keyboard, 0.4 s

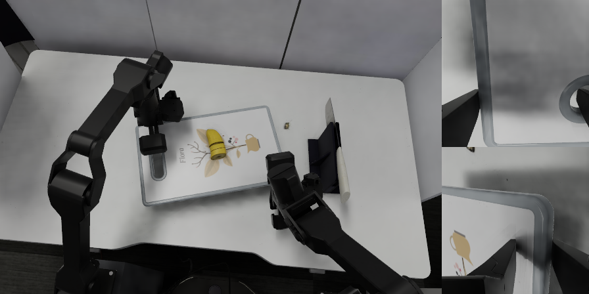R 146 814 249, -10 76 64, 14 65 -75, 21. L -168 814 378, -2 100 -6, 20 -6 -98, 69. Camera 896, 1 92 38, 100 -1 0

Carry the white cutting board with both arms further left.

R> w1 x21 L> a1 x16
